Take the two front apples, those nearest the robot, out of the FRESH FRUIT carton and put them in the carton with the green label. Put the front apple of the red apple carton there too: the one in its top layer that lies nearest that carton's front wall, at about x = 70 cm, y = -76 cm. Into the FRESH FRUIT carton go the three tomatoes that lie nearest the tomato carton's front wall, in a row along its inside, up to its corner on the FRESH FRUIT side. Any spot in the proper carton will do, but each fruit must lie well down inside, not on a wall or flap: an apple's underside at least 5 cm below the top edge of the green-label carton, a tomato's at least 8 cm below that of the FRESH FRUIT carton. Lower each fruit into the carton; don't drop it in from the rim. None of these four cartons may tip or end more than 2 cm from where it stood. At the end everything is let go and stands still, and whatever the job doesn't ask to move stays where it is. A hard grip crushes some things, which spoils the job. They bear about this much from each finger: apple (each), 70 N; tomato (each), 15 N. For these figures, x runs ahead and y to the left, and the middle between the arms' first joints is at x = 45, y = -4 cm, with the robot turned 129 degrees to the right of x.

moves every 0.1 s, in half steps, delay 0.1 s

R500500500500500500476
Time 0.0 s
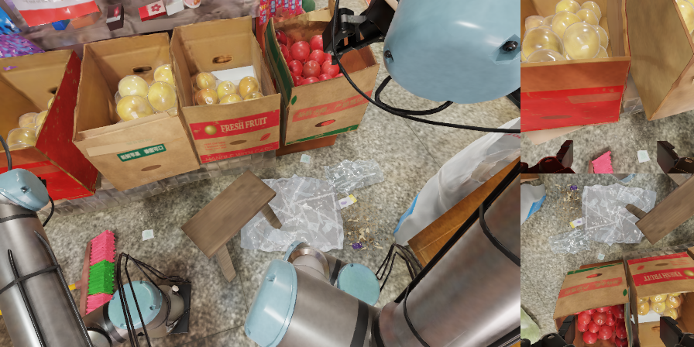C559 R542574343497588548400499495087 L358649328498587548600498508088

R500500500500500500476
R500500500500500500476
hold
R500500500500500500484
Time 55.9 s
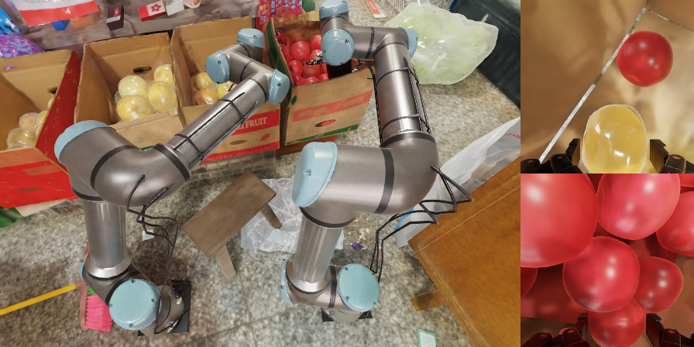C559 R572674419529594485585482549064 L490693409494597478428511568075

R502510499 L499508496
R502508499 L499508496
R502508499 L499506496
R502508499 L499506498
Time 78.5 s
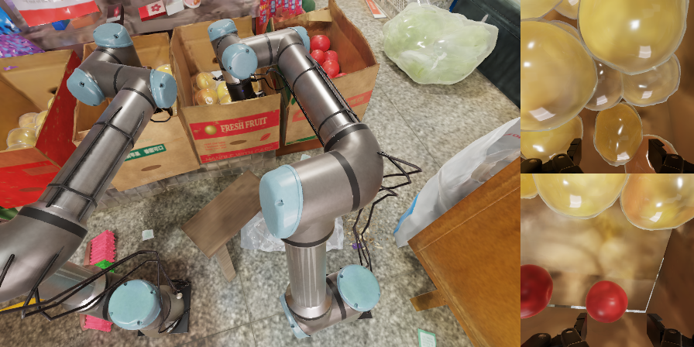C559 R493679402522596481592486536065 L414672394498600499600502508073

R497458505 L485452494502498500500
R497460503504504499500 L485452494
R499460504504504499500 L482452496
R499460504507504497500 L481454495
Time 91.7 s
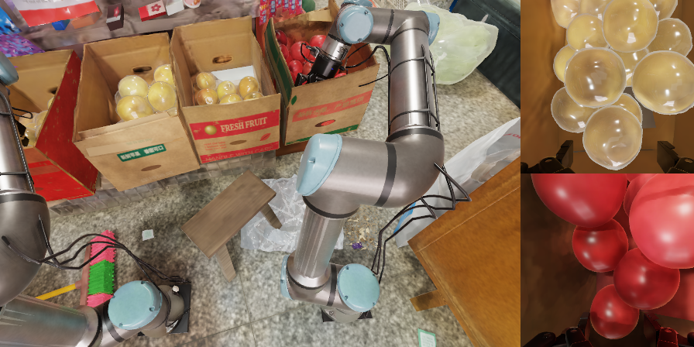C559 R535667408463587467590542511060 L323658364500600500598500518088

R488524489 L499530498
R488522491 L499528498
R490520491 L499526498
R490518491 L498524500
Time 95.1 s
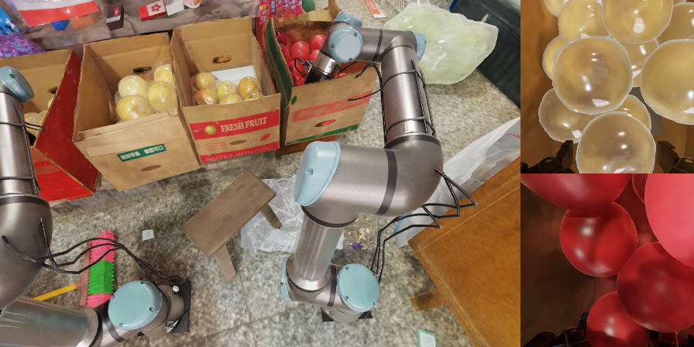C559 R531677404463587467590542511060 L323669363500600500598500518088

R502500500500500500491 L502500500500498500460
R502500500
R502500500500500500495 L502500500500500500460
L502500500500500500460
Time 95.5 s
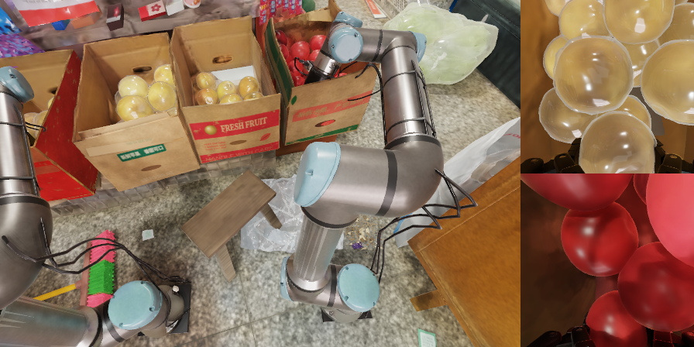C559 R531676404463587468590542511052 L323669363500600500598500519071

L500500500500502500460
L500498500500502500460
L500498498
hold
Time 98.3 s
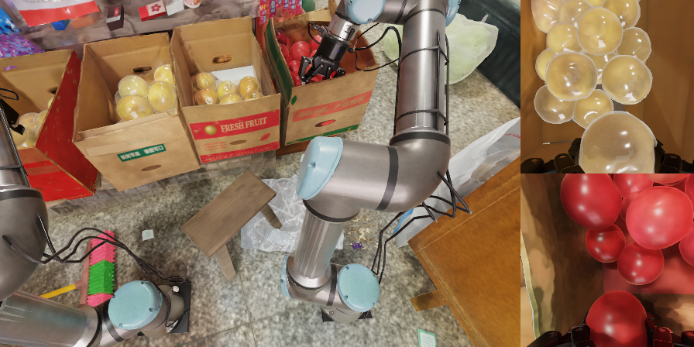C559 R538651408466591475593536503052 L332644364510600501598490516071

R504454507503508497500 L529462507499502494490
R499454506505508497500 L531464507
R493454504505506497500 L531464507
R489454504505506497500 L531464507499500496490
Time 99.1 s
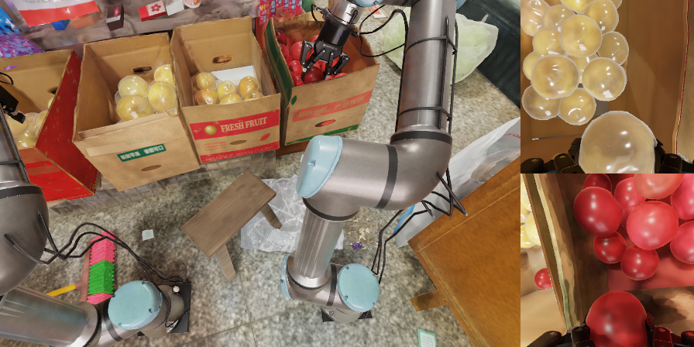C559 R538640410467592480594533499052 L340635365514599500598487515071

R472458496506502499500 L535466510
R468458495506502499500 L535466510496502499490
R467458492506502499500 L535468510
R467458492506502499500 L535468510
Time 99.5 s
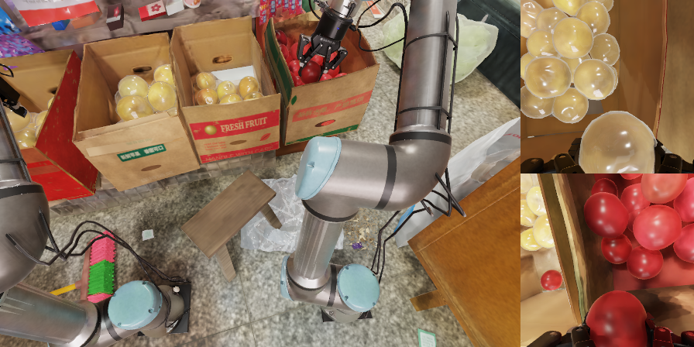C559 R535636410468593483595532499052 L344630366514599499598486515071

R467458492506502499500 L535468510
R467460492506502499500 L535468510
R465460492506502499500 L535468510
R463462491508500500500 L535468510498500501490
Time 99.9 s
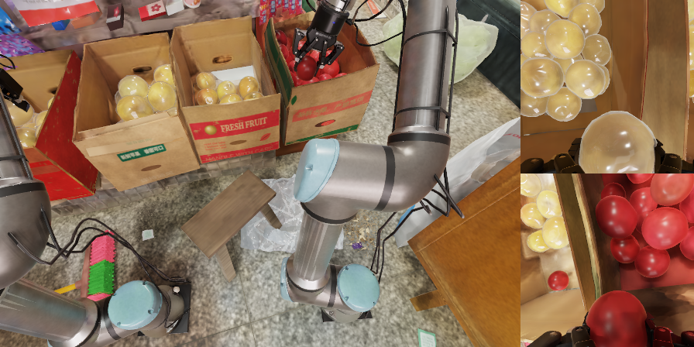C559 R531631409468594486595532499052 L348626367514599498598486514071

R463462491508500500500 L535468510
R461464491508500500500 L535468510496500501490
R461464493508500500500 L535468510
R461464493506500499500 L535468510
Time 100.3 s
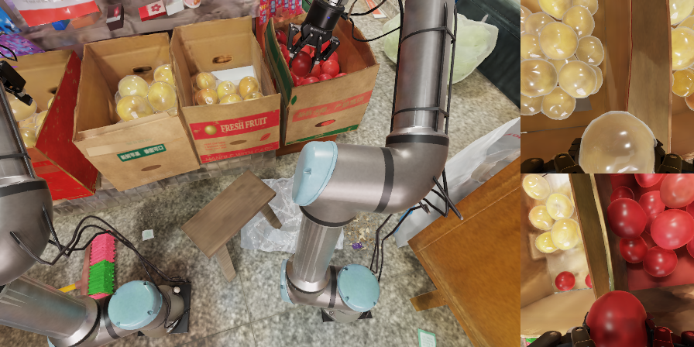C559 R527627409468594488595532500052 L352622368514599497598487514071

R461464493506500499500 L537468511496500501490
R469470493 L528474511
R477480495 L521482509
R486488497 L511490507
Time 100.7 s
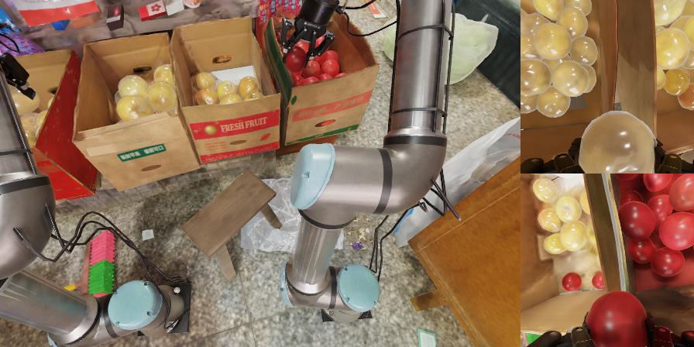C559 R523623408469595491595532500052 L356618369514599496598487514071

R492494498 L505496503
R494496499
R496498499
hold
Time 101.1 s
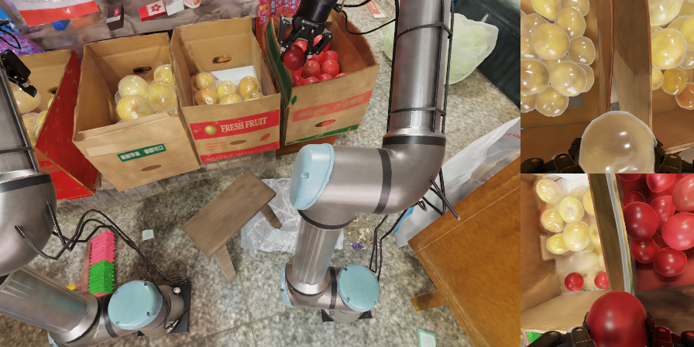C559 R522622408469595491595532501052 L358617370513599495598487514071

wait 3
R492506500500500498500 L509504506
R483512502501500496500 L520506513500500502490
R473516502501498494500 L529510517499498504490
R467518502502498492500 L537510519
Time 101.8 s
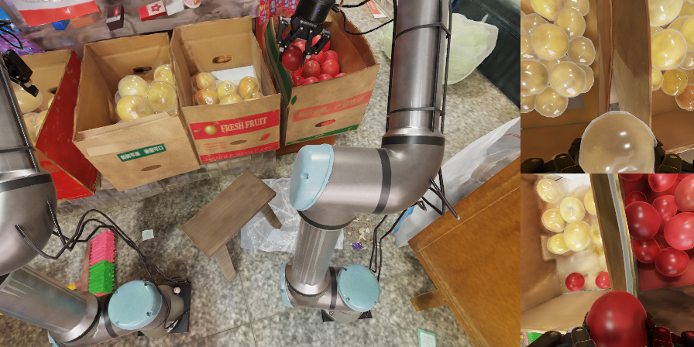C559 R520623408469595491595531501052 L358618371513599495598488514071

R463518502502498490500 L541510520499498506490
R463518502502498490500 L543510520499498506490
R463520502500498490500 L543510520499496506490
R463520502500498490500 L543510520499496506490
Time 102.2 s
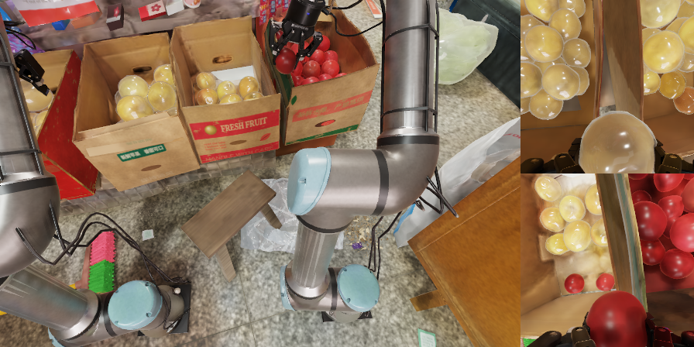C559 R516625408472596492596528502052 L363620373511599494598490515071

R462522503500498490500 L543510520497496505490
R464526504500498492500 L543510520497496503490
R464528504500498492500 L543512520497498503490
R464528504500498492500 L543512520499498504490
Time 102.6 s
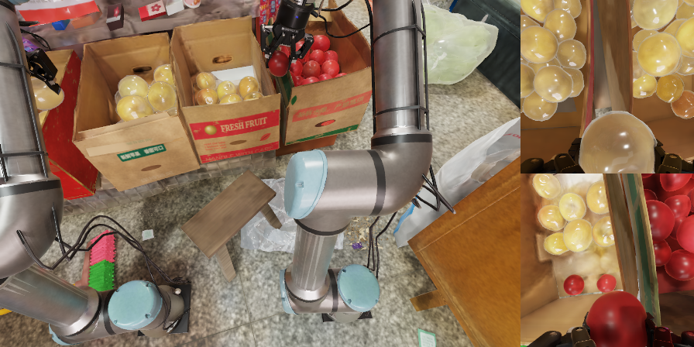C559 R512627408476597491597524503052 L368621376509599493598492517071

R464528504500498492500 L543514520499498506490
R464530504500498492500 L544514521499496506490
R464530504500498492500 L544514521499496506490
R467530502500498492500 L543512520499496506490
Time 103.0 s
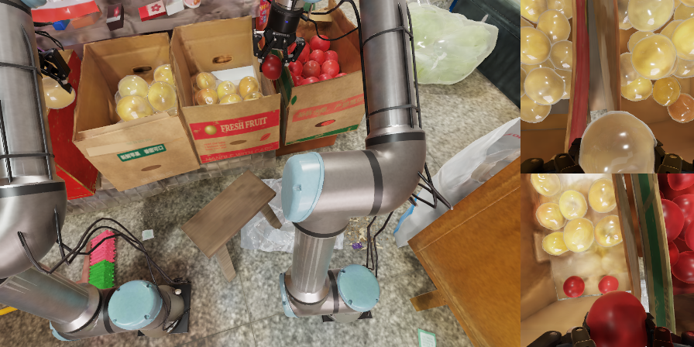C559 R507630409479597491598521503052 L373623378507599493598494518071

R469530503499498494500 L541516518
R469532503499500494500 L541518516497498503490
R470534503499500494500 L540520513
R470534503499500494500 L540522513497498503490
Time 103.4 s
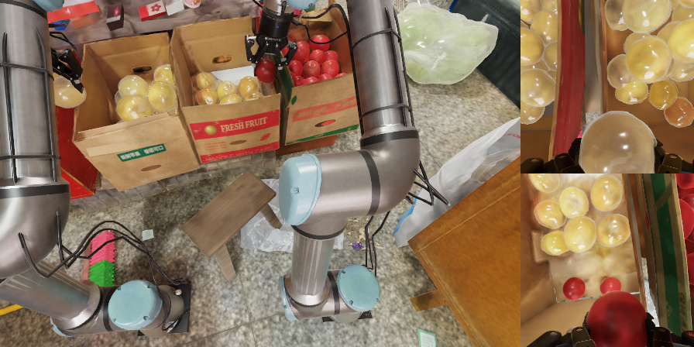C559 R503634409482598491598518504052 L378625381505600492598496520071

R470536503499500494500 L540524513
R470536503499498494500 L540524513497498505490
R470536503499498494500 L540524513497496505490
R470536503 L540524512497496505490
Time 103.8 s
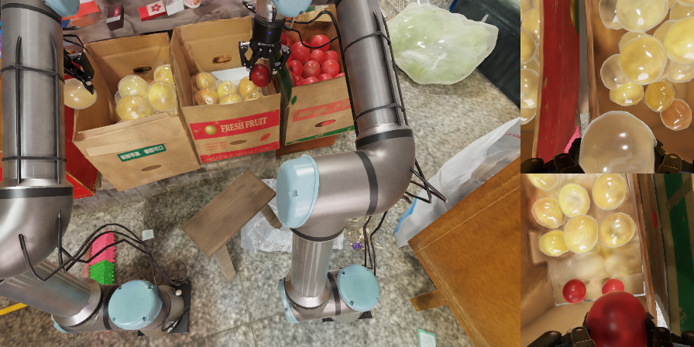C559 R500638409485598491599516504052 L383628383504599490598498521071

R472536504 L539528509
R474538504499500496500 L536530506
R477538503 L534532504
R477540503497500495500 L532534503499498504490
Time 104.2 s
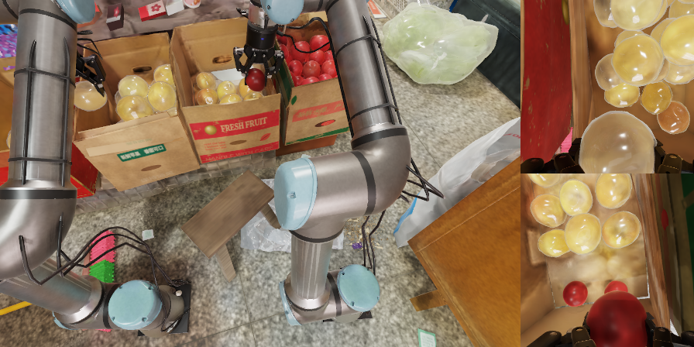C559 R496642409486599490599514505052 L387631384502599489598500522071

R477540503 L532536503
R477540503 L532536503
R477540503497498495500 L533536501497500503490
R479540503 L529538499
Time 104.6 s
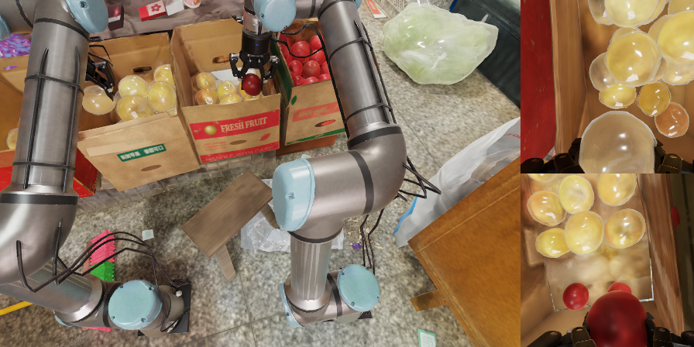C559 R493646410488599489599513504052 L391636385501599489597501523071

R479542503 L526540496
R481542504 L522542493
R481542502 L520542492
R481544502499500498500 L521542490498500501490
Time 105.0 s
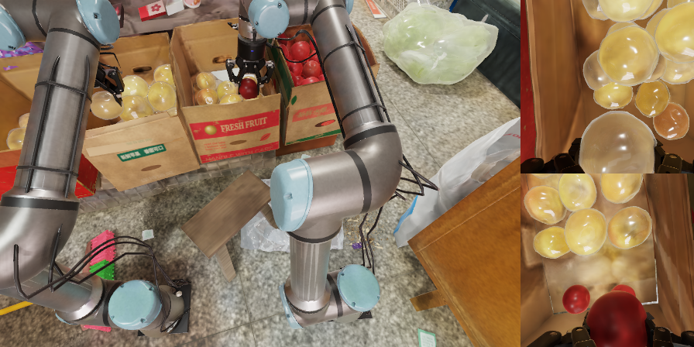C559 R491651410489599488599511505052 L394641384500599488597502523071

R481544502 L521542490
R481544502 L521544490
R483542502497500497500 L519542490
R483542502 L517544490
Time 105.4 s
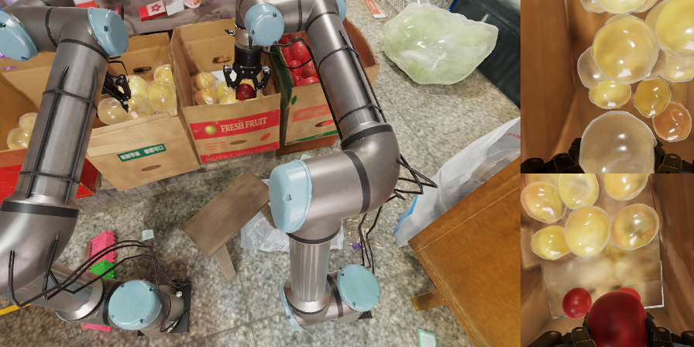C559 R488656410490599488599511505052 L397646384500599487597503523071

R483542502 L515544487
R483544502 L513544487
R483544504496500499500 L513544487498500500490
R483544504 L513544487
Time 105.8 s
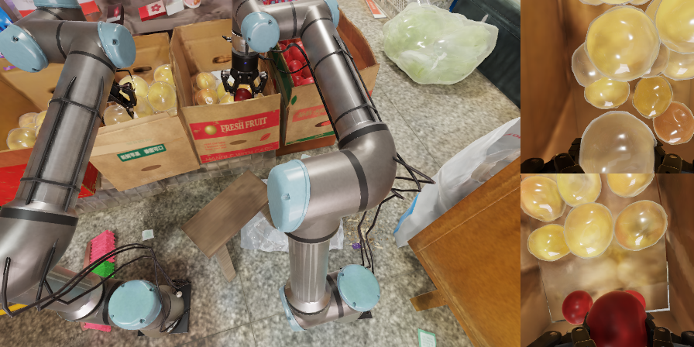C559 R486661410491599487599510505052 L398651382500599486597503523071

R483544502 L514544485
R481544502 L514544485
R481542502499500498500 L512544484
R483544502 L511546486
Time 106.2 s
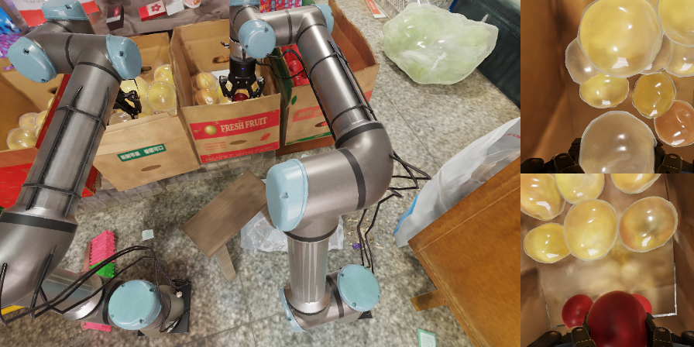C559 R484666411491599486599510505052 L400657381500599486597504523071

R483544502 L511546486498500500490
R485544501499500498500 L511546486
R485544501 L511546486
R485544501 L511546486
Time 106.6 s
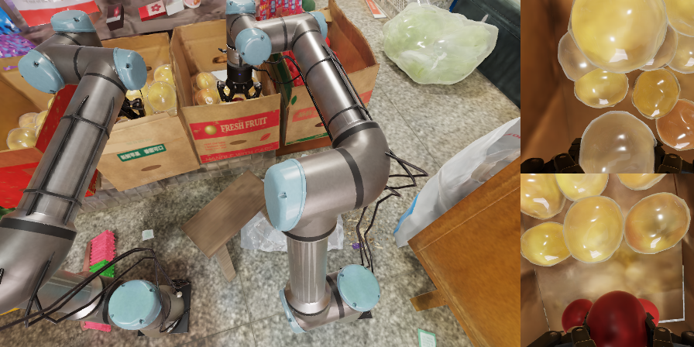C559 R482671411492599485599509505052 L401663379500599485597504523071

R487546501496500499500 L511546486
R487546501 L511546486498502500490
R487546501 L511546486
R488546499 L509546488
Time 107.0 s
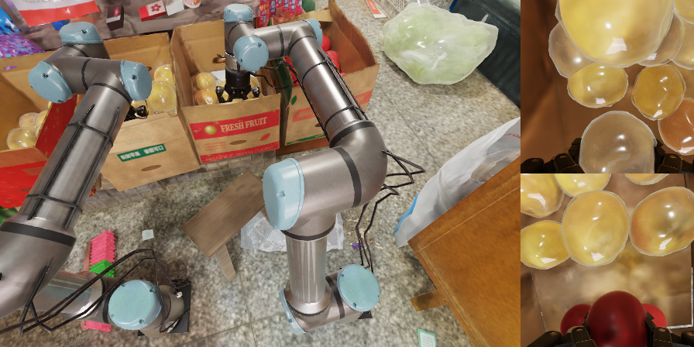C559 R480676411492598484600509505052 L402668378500599484597504523071

R490546500 L507546489
R492544498 L504544491
R494542499 L504542493
R496538499 L503540495
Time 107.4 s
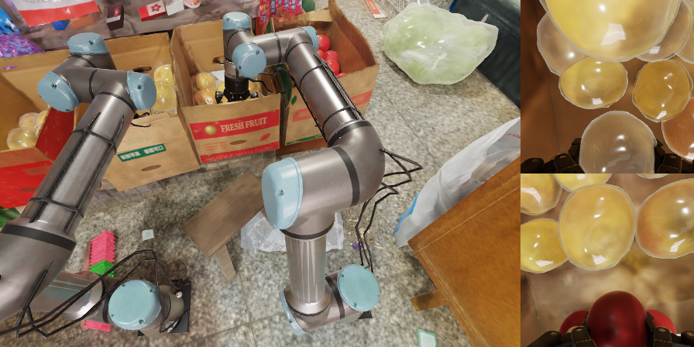C559 R479681411492598483600509505052 L403674377500599484597504522071

R496536499 L503536495
R496534499 L503532495
R496530499 L503530495
R496528499 L503526495
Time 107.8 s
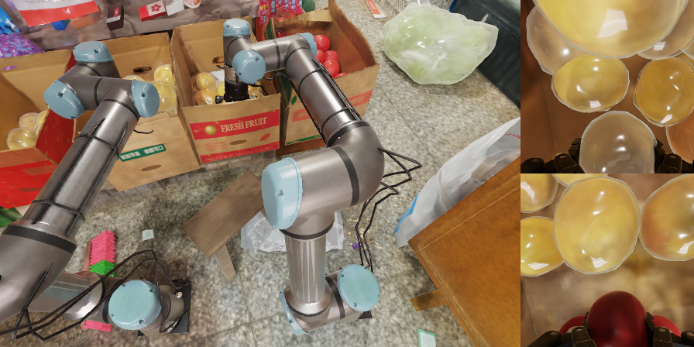C559 R478686411492598483600509505052 L403679376500599484598504522071

R498524500 L503524497
R498522500 L503522497
R499520498 L503518497
R499520498 L503516497
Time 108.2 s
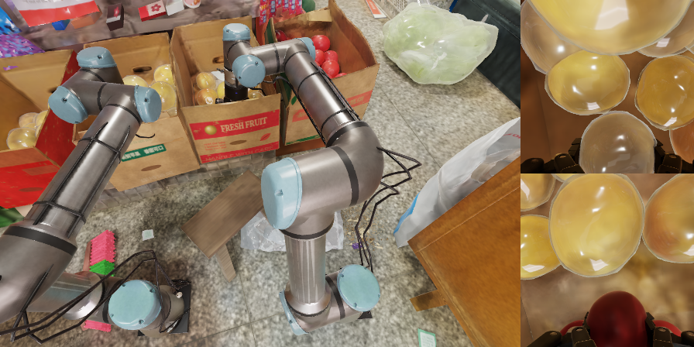C559 R478688411492598483600509505052 L404682376500599484598504522071

R499516498 L502512499
R500514500 L500512498
R500512500 L500510498
R500512500 L500510498
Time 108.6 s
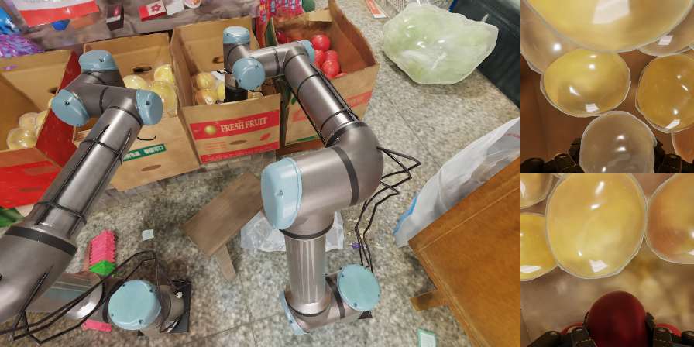C559 R478690410492598483600509505052 L404684375500599484598504522071

R500512500 L500510498
R500512500 L500508498
R500510500 L500508498
R500510498 L500508498
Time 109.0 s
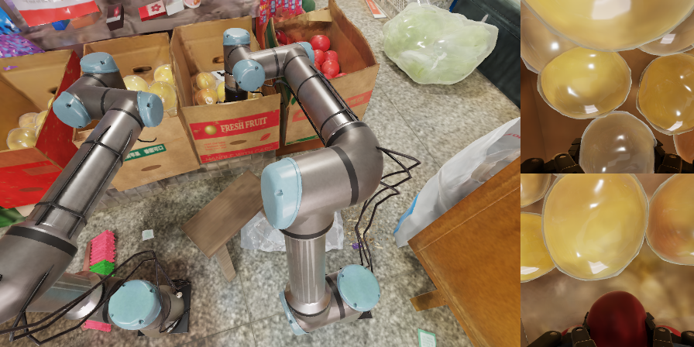C559 R478691410492598483600509505052 L404685375500599484598504522071

R500510498 L500508498
R500510498 L500508498
R500508500 L500506498
R500508500 L500506498
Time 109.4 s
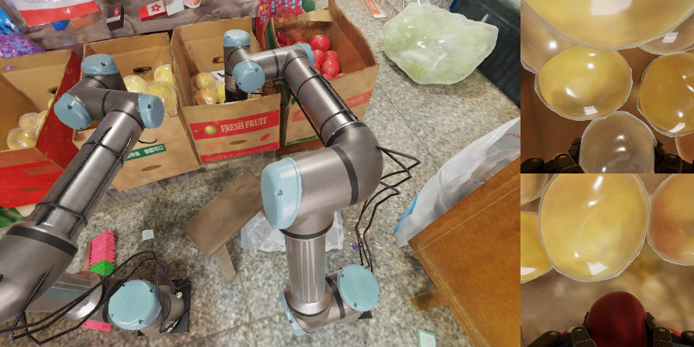C559 R478693410492598483600509505052 L404686375500599484598504522071

R500508500 L500506498
R500510500 L500506498
R500510500 L500506498
R500508500 L500506500
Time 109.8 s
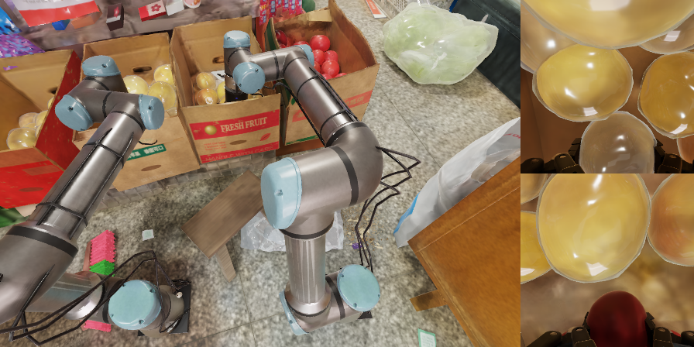C559 R478693410492598483600509505052 L404687375500599484598504522071

R500506500 L500504500
R500504498
hold
hold
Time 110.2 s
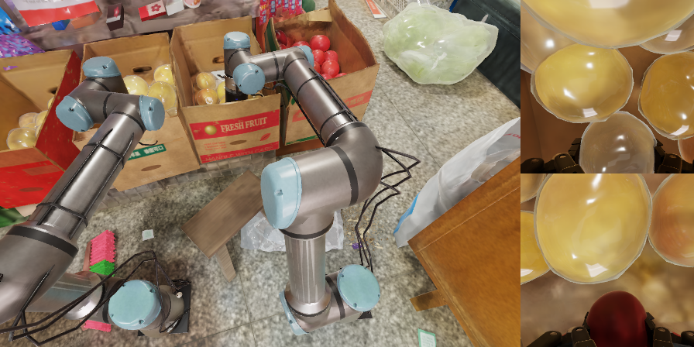C559 R478694410492598483600509505052 L404688375500599484598504522071

hold
hold
hold
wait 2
R500498502500500498512 L500500500500500500514
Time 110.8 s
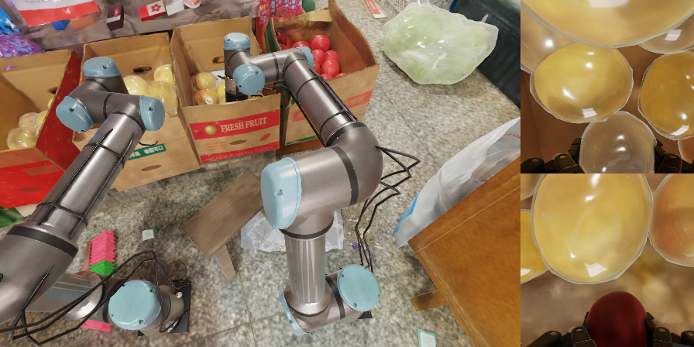C559 R478695410492598483600509504052 L404688375500599484598504522071

R500498502500500498512 L500500500500500500509
R500498502500500498512 L500500500500500500509
R500500502498500500512 L500500500500500500509
R500502500498500500507 L500500500500500500509
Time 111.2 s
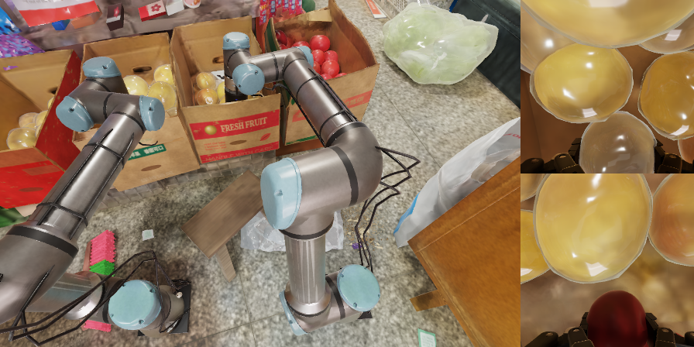C559 R478694410493598484600508505060 L404688375500599484598504522077

hold
hold
hold
hold
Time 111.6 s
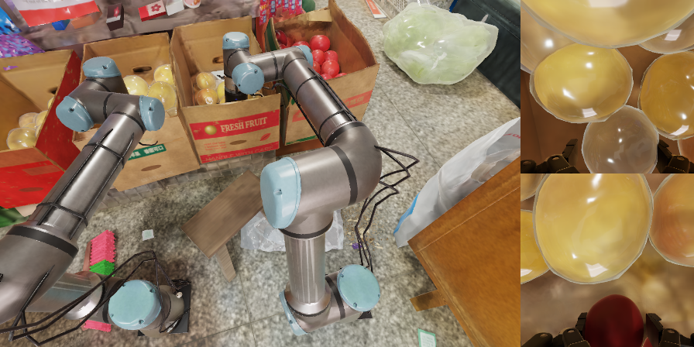C559 R478694410493598483600508504063 L404688375500599484598504522080

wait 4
R501488502 L500488500
R501476502 L501478502
R501464504 L501468502
R501454504 L501460504
R503450505 L501458506
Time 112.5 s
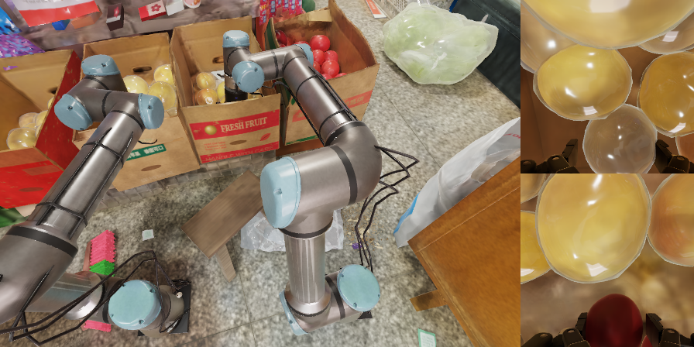C559 R478692410493598482600508504063 L404686375500599484598504522080

R503448505 L501456506
R503448505 L501456506
R503448505 L501456506
R501448502502498500500 L501458506
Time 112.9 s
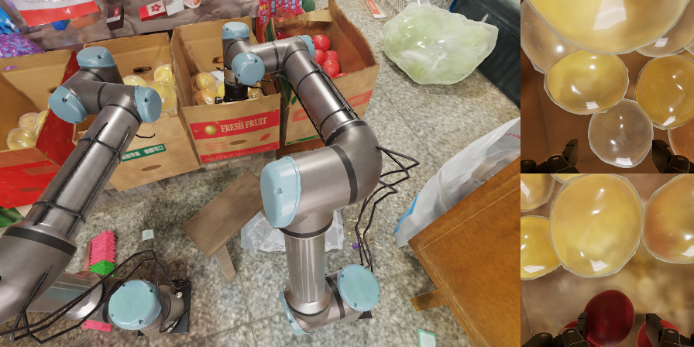C559 R478687411493598482600508504063 L404681376500599484598504522080

R502448500 L501458506
R502448499504498499500 L501458506
R503446497 L501456506502500500500
R501444496 L503456507
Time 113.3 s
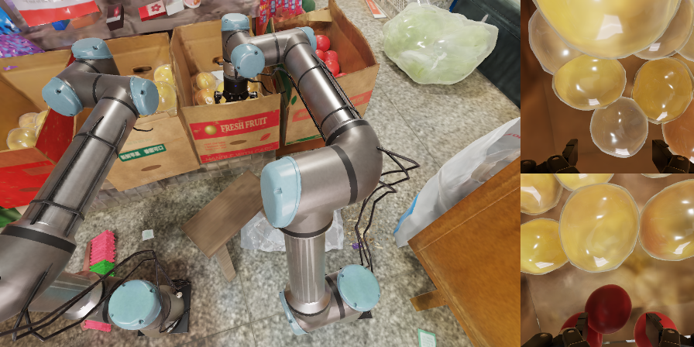C559 R478681411493598483600508505063 L404676376500599484598504522080

R501444494 L503456507
R499444494504498499500 L503456507
R499446494 L503458507502500500500
R500446492 L504458507
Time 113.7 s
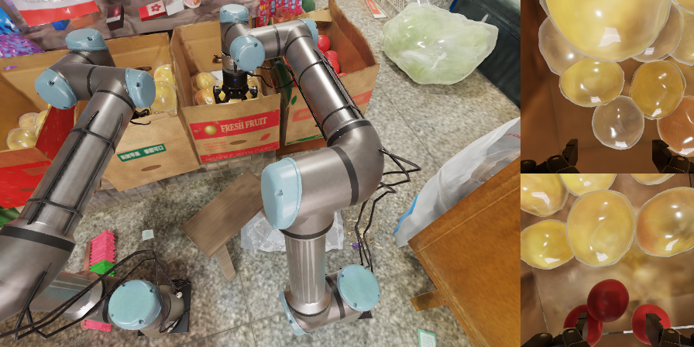C559 R479675411493598484600508506063 L404670377500599485598504522080

R500446490506498499500 L504458507504500501500
R500446490 L504458507
R501446488506498499500 L504456507506500499500
R499446487 L504456507
